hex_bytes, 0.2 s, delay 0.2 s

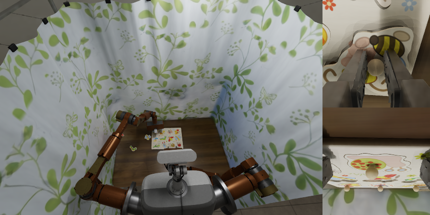R 75 1274 535, -2 71 71, -100 0 -3, 66. L -82 1264 698, -1 100 -1, -99 -1 -15, 11. Camera 1298, -2 78 62, 100 2 0

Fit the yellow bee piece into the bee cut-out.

8008008008008008003AD8017FD820800800800FFF
